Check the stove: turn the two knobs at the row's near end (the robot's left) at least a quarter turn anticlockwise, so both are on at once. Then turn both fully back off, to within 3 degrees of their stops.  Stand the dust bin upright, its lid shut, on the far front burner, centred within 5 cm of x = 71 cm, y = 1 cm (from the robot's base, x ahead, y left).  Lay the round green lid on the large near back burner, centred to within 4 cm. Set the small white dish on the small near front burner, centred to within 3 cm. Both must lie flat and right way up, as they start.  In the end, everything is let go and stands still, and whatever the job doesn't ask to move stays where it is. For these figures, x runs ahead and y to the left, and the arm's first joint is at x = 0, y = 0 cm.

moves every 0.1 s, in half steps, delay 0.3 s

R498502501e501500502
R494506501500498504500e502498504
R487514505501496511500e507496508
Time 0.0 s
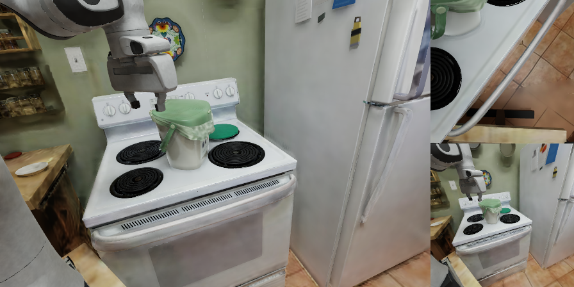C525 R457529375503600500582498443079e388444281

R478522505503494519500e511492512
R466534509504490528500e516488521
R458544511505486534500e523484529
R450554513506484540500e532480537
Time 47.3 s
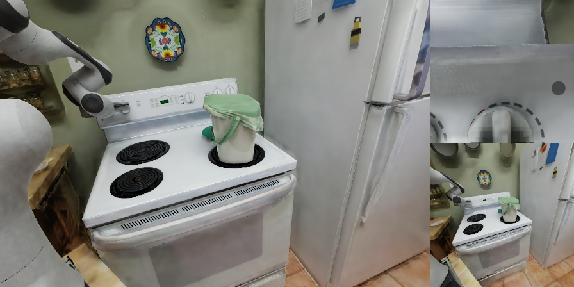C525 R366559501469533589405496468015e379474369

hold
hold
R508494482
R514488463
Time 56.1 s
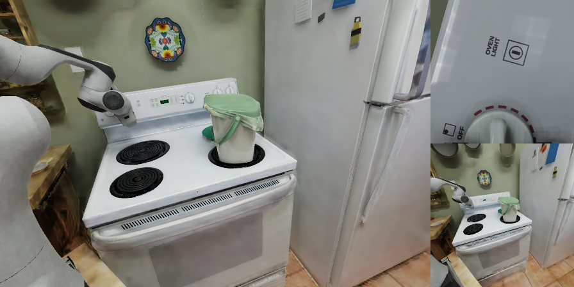C525 R383560506471534589536590478042e363487368

R498496501499500503495
R498496501499500503495
R498496501499500503495
R498496501499500503495
R498496501499500503495
R498496501498500501495e514488504
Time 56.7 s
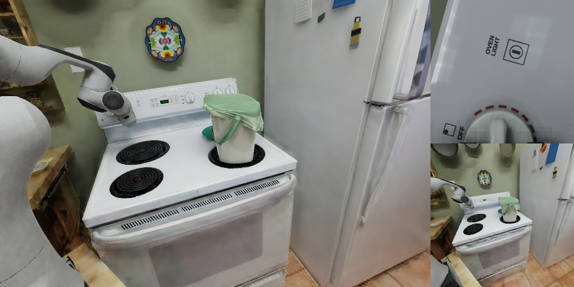C525 R383560506471534589536591477033e363487368

R498496501498500501495e515486503
R498494501500500500495
R499492498500498500496
R499496494e516480500
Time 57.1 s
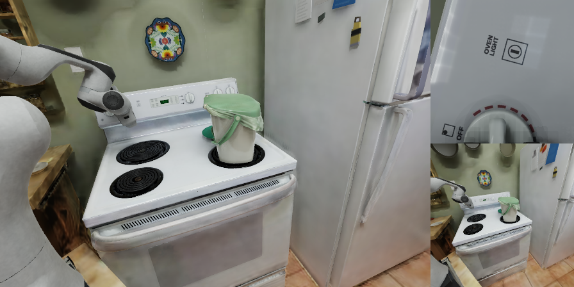C525 R383560506471534589535591477023e363487368

R497494495500498500495e516478500
R500500500500500500500
hold
hold
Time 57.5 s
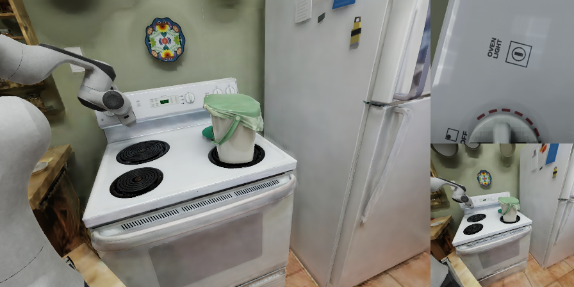C525 R383559507471533590534591477012e364487368

R500498496
R501498493
R501498493
R501498493
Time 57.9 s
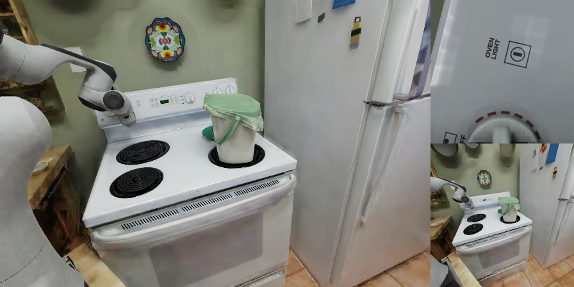C525 R383559508471533590533592477013e365487369

R501498493
R501498493492508523496
R501498493483518548500
R501500493477526570495e550460509
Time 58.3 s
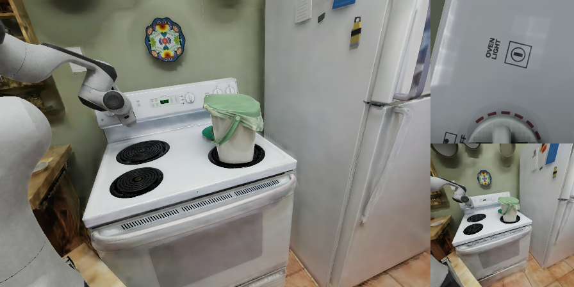C525 R383559508471533590533591477013e366486369

R501498493473528581500e556460510
R501498493471528584495
R499498494470528587509
R499496494470528587500
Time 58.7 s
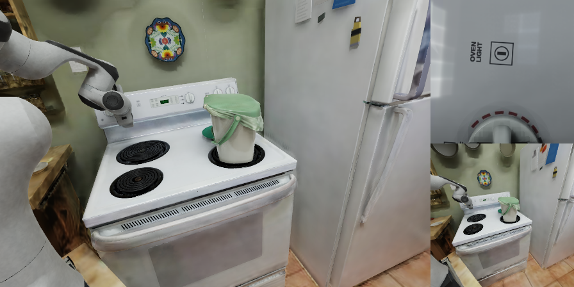C525 R383559507472533590512594469012e369484370

R500496496469528585500
R500494496469528585500
R500494496469528585500
R500494496472528586500
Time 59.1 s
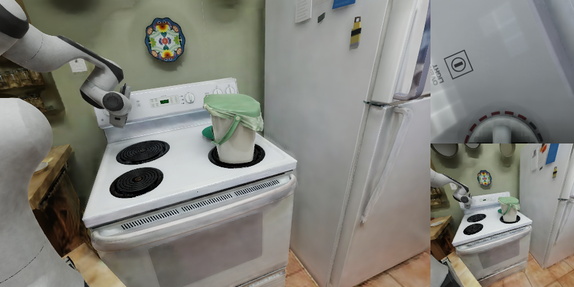C525 R383560507471532590467585459012e377479372

R500492496472528586500
R501492497472528586500
R501492497472530586500
R501492497472530586500
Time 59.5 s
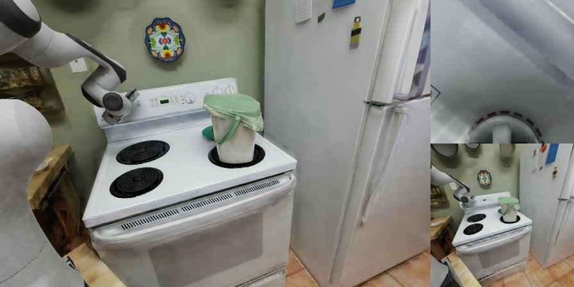C525 R383560507471533590430557457012e383477373

R504490498472530586500
R504490498479520562500
R504490498487512539500
R504490498494504519529
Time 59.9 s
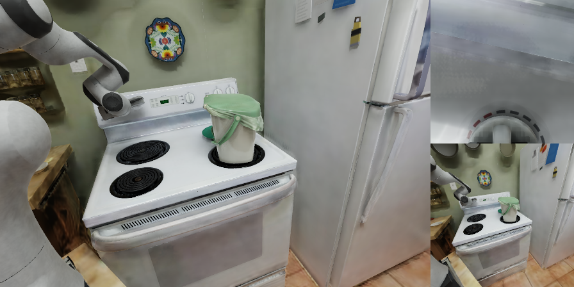C525 R382560507471533590408516465012e388476374

R504490500495502512529
R504492498498502508519
R503498496497500506500
R501502497496500505500
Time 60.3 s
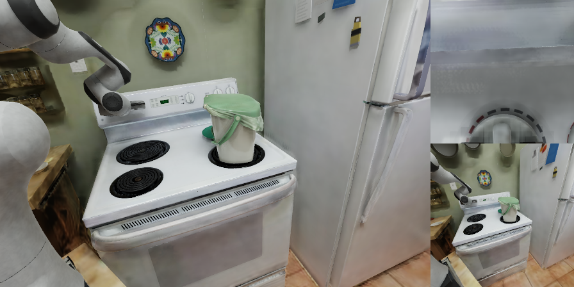C525 R383560507471532590404496471031e391475375

R500504496496500505500
R500504496496500505500
R505496477496498505500
R511488458
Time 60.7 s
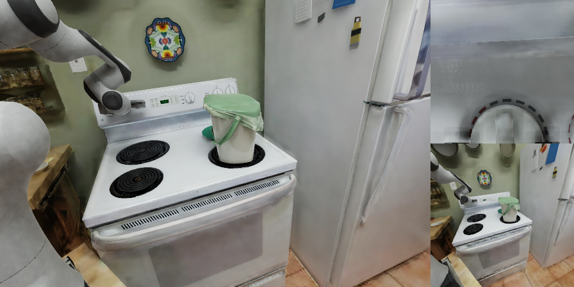C525 R383559507472532590404496471042e391475374

R519480430498498501500
R523472412499496498500
R521472413
R519474414503494496500
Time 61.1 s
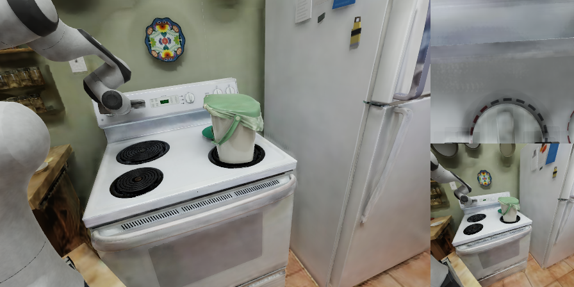C525 R383558506472533590404495472042e391473373

R515478423503494496500
R512484430503494496500
R509488441503496496500
R506492449
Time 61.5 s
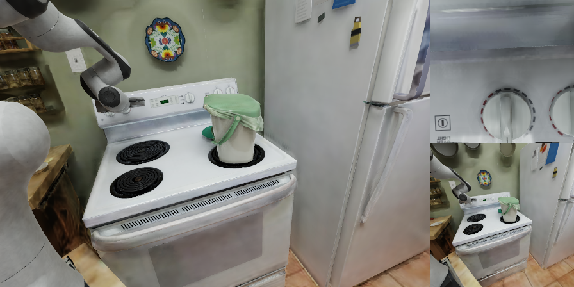C525 R386554497472533590404497471042e393465368

R506494456504496498500
R506494460
R507496462
R508494464502498499500
